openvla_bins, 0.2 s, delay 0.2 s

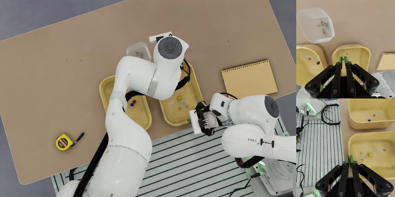R 168 86 1184, -58 18 79, -28 -96 1, 5. L 63 -95 1184, 1 13 99, 98 -22 1, 7. Camera 1251, 0 -13 -99

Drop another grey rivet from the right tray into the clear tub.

128 128 128 128 128 128 0 103 107 137 128 128 128 2
